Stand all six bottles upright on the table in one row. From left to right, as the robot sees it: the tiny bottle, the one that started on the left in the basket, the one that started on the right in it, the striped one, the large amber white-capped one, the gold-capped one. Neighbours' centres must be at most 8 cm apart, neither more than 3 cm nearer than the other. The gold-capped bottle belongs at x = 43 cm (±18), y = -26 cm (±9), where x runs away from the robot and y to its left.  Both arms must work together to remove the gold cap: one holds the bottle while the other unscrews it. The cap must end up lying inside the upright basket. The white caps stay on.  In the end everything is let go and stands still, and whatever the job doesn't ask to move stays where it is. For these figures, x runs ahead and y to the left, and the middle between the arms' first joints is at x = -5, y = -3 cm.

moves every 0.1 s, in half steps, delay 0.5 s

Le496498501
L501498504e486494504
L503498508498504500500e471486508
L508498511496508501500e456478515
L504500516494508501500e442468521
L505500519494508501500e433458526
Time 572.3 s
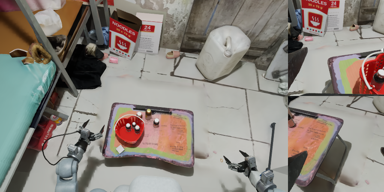C561 R627756303475557578595501530102e611725162 L434754349533524591594498466102e413767195

L508502523492508501500e426448531
L512502527490510500500e421440540
L517504530488512502500e419430551
L515506534484510502500e418420559
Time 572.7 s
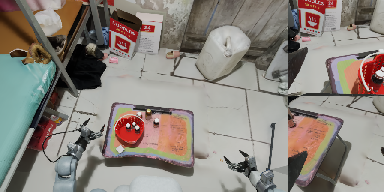C561 R627756303475557578595501530102e611725162 L435753351536525590593497463102e406764198

L519508536482510503500e421410568
L524510537481510505500e427402578
L526514539481508505500e436394586
L530518540479508507500e447388595
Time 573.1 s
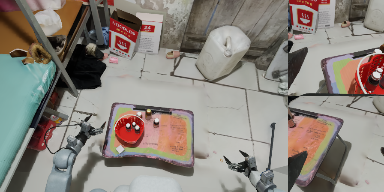C561 R627756303475557578595501530102e611725162 L437752356542530586590495457102e391753205

L535524541477506508500e459384605
L538524541475504510500e474384611
L542528538473504512500e491384617
L546530538474504514500e508384620
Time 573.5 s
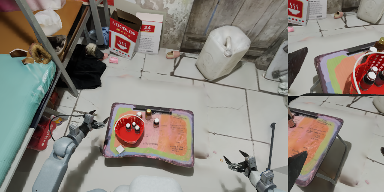C561 R627756303475557578595501530102e611725162 L442752363548540578587490452102e376734220

L552532537476502514500e524390622
L553536530476500516500e540394619
L556538526478500517500e554400617
L558540522479500519500e568410613
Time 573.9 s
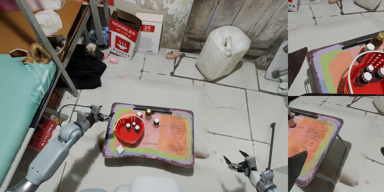C561 R627756303475557578595501530102e611725162 L451756371549555568586485451102e369711241

L559544513479498519500e579420608
L560544509481498519500e586430598
L559544503483498519500e592440589
L557542500483498519500e595450581
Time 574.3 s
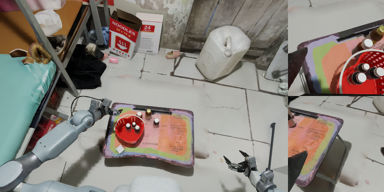C561 R627756303475557578595501530102e611725162 L462762377544570556587484452102e375688266

L556540494485500518500e594458571
L551538490489500518500e590466559
L547536487490498516500e584474550
L540532486490498514500e577482541
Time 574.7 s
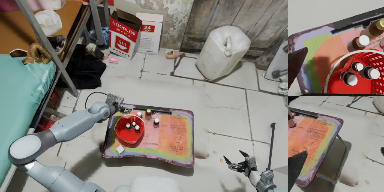C561 R627756303475557578595501530102e611725162 L475770379533583545589488456102e390672287

L533528489492500513500e566486533
L525522490496500511500e554490524
L519516491497500507500e539494516
L509510495e524496509
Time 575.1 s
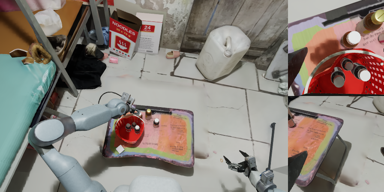C561 R627756303475557578595501530102e611725162 L487777377523590536590494458102e408664300

L500506500e511500504
hold
hold
hold
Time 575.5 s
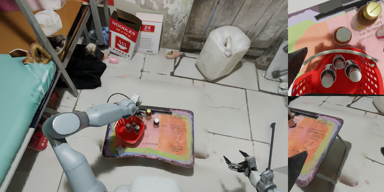C561 R627756303475557578595501530102e611725162 L494782375516594532591499458102e421661306

hold
L503514504498500502460
L503528508498500502460
L501536508498500500460
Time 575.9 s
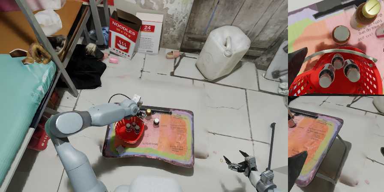C561 R627756303475557578595501530102e611725162 L494783374515594531591500458102e423661307

L499534508500500500480
L499526508500500500492
L501520504
L501530510
L506542511
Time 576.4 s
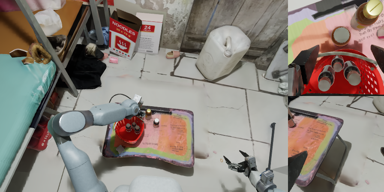C561 R627756303475557578595501530102e611725162 L495786375514594531591500458067e425662309

L506546511
L504542512
L503532510
L501526508
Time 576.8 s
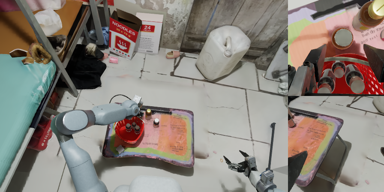C561 R627756303475557578595501530102e611725162 L495791377514594531591500458053e426666311

L501514506500500500463
L500506502500500500463
L500500500500500500474
L500500500500500500485
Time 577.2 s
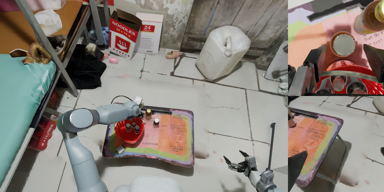C561 R627756303475557578595501530102e611725162 L496799379514594531591500458053e429670315

L500500500500500500485
L500500500500500500485
L501484504
L501468508
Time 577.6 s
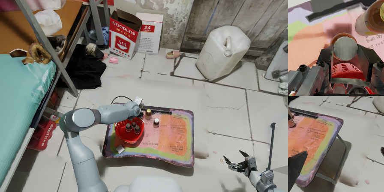C561 R627756303475557578595501530102e611725162 L497802380514594531591500458032e430672316

L502436514
L504416516
L504398514
L503392508
L503392506
L503396506e500442462
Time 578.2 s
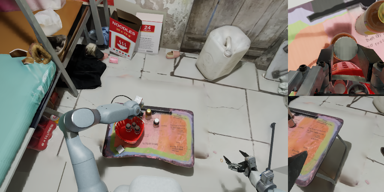C561 R627756303475557578595501530102e611725162 L496798380514594530591500458032e430670315

L503410504e507446465
L499422506
L497456505
L499482504
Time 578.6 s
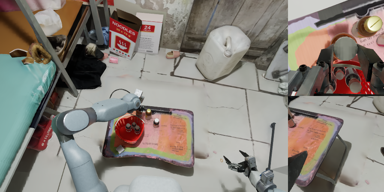C561 R627756303475557578595501530102e611725162 L497780382514594530591500458032e428661309

hold
hold
L521498479500504500490
L540498456500508500490
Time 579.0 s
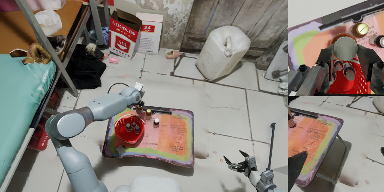C561 R627756303475557578595501530102e611725162 L497764382514594530591500458032e428652303

L537498464500508500490
L535496464500510500490
L542496457502510500490e523480491
L556496443500512500490e527476490
L535500460500508500490
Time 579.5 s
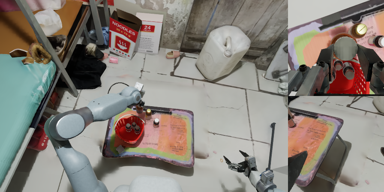C561 R627756303475557578595501530102e611725162 L499763380514594530590500457032e428651302

L533500465500508500490
L544502455500510500490
L556502443500514500490
L537502462502510500490
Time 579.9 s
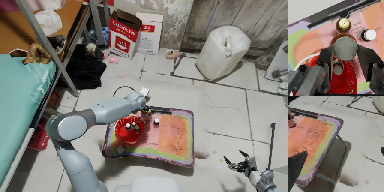C561 R627756303475557578595501530102e611725162 L507763371516594529587500451032e431648301

L537506462502508500490
L544512455500510500490e508512513
L554514441498514500490e509518519
L536512460500510498490
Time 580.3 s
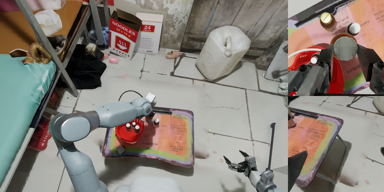C561 R627756303475557578595501530102e611725162 L515764363518594528584500446032e435646301

L537516462500508500490
L542524455500510500490
L552528444500514500490e515532530
L533520461500508500490e497538531
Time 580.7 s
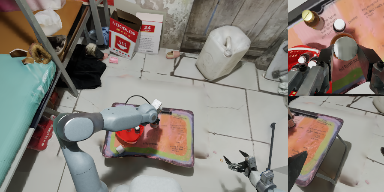C561 R627756303475557578595501530102e611725162 L523765354520594527580501440032e438646302

L538520458498508498490
L544524457498510498490
L551530446498514498490e523540531
L533520463500508498490e503546532
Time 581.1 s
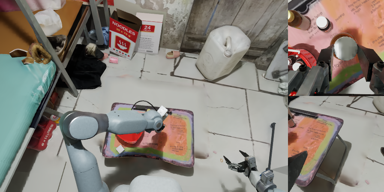C561 R627756303475557578595501530102e611725162 L530769346521594527576501435032e442648304

L536520460500508498490
L544524455500510498490
L550530444498514500490e531550532
L533520463500510500490e509558531
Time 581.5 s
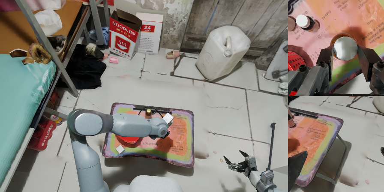C561 R627756303475557578595501530102e611725162 L538774338523594525572501430032e445654309

L536524460498508498490
L540530456498510498490
L547536448500512500490e534564527
L530522471500506500490e510566527
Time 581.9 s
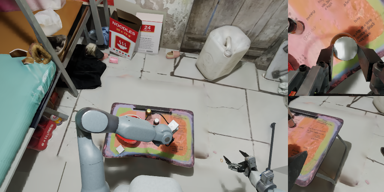C561 R627756303475557578595501530102e611725162 L546779330525594523567501426032e449661314

L526536472496504499490
L523552480500504498490
L515548480e511566517
L504544487e496572517
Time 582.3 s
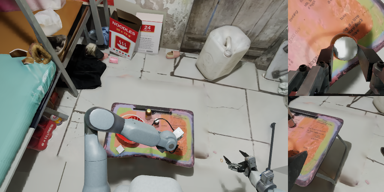C561 R627756303475557578595501530102e611725162 L552784322526594522562501421032e454670319

L505546495
L502540498
L500530500
L502514500500502500521e493534505
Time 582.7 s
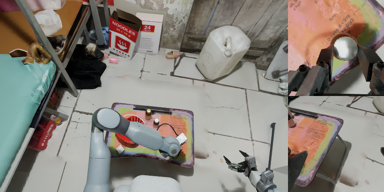C561 R627756303475557578595501530102e611725162 L557792317527594521559501419032e458681323

L502506500500502500521e490528503
L504500497498500498517
L502500500498500498505
hold
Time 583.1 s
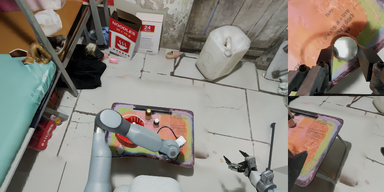C561 R627756303475557578595501530102e611725162 L558800316527594520559501419032e458691325

hold
hold
L500478500
L500456500
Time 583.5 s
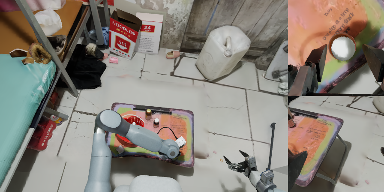C561 R627756303475557578595501530102e611725162 L558802316527594520558500418051e457695326

L489434520505496495500
L475430536511494490500
L463458550511494490500e426494495
L457486553509494491500e426510493
L455504549505494491500
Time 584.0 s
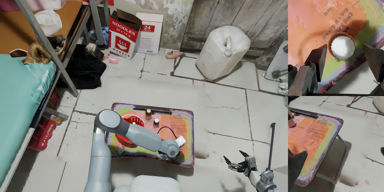C561 R627756303475557578595501530102e611725162 L558799316527594519558499419051e456694325

L455508547505494493500
L453510550505494493500
L455512547505494493500
L453512550505494493500
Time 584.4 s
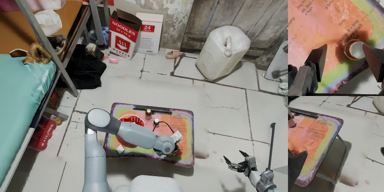C561 R627756303475557578595501530102e611725162 L553789325532591526561501421051e445690324

L453512550507494491500e449494481
L453512552507494491500e451492481
L451510552507494493500
L453508552505494493500
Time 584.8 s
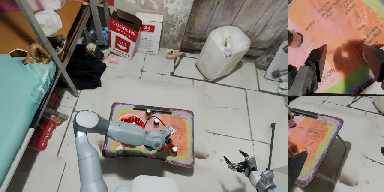C561 R627756303475557578595501530102e611725162 L544789336537587532564501424051e432692322

L460510544503494495500
L467510535503496495500
L474508528503496495500
L475508524
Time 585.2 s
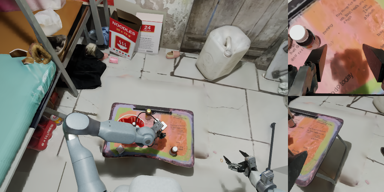C561 R627756303475557578595501530102e611725162 L536791347541583538567501426051e422692318

L483506519502498498500
L488504514
L489506510502498498500
L489504510
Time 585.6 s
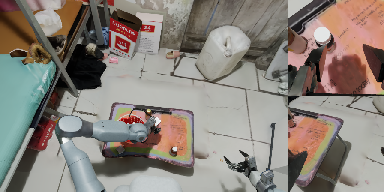C561 R627756303475557578595501530102e611725162 L529791356543580542569501428051e414693315

L487508510
L490506512500498498500
L488506512
L489504508
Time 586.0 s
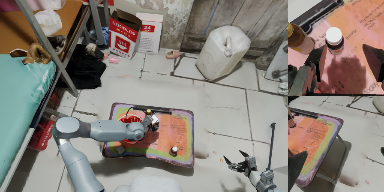C561 R627756303475557578595501530102e611725162 L526792360544578544570501429051e412694314

L494504503
L498502498
hold
L498502498
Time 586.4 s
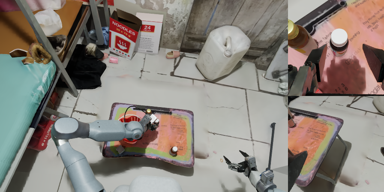C561 R627756303475557578595501530102e611725162 L524792362545577545571500430051e410694313

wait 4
L510520511502500500500
L520538523
L524548525
L522544527
L515526516
L510520513
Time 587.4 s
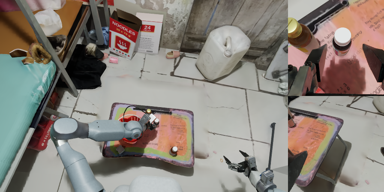C561 R627756303475557578595501530102e611725162 L524793363545577546571500430051e410695313

L512518512
L509514509500500500466
L503506504500500500466
L502502500500500500475
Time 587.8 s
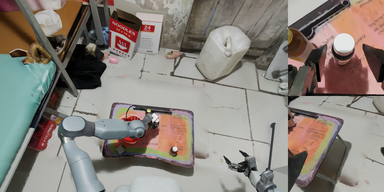C561 R627756303475557578595501530102e611725162 L528801367545577546571500430051e416699316

L502500500500500500485
L502500500500500500485
L502502500500500500485
L502490500
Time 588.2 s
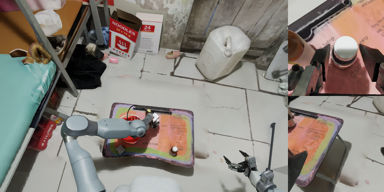C561 R627756303475557578595501530102e611725162 L529803369545577546571500430037e418701318

L502478500
L502460500
L503446506
L503462506
L503482506
L500494502
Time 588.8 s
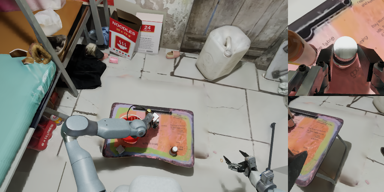C561 R627756303475557578595501530102e611725162 L529803369544577545571500430033e418700317

L500494502
L500494502
L501494504
L501494504
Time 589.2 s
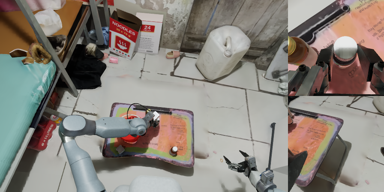C561 R627756303475557578595501530102e611725162 L529797369544577545571500430033e417697317

L500496502
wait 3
L508500474500514500490
L514500447500530500490
L516504431500536500490
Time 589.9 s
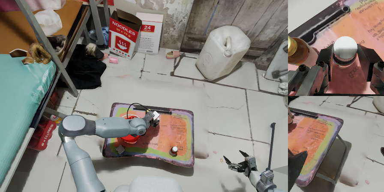C561 R627756303475557578595501530102e611725162 L529796369544577546571500430033e416697316

L516506429500536500490
L517506427498538500490
L515506427498538502490
L514504431500538502490
L516504429498538500490
L516504429498538500490
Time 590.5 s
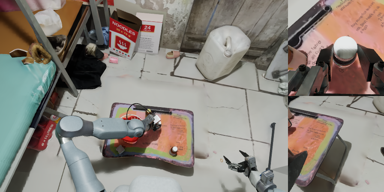C561 R627756303475557578595501530102e611725162 L533795359554576536555501417033e414695315

L518504429500538500490
L518504429500538500490
L517504427498538502490
L518508429498538502490e536482513
